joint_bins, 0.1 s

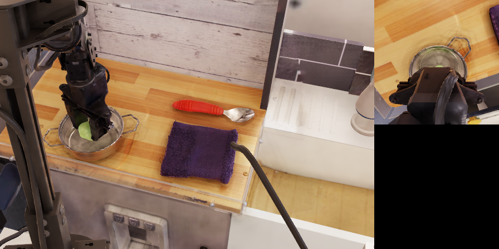R joints 20 11 35 0 43 42, 254 94 35, 1 0 -100, -38 -93 0, 30. Camera -175 -185 587, 64 19 -75, 28 -96 0

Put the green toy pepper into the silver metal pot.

128 129 129 128 126 128 0
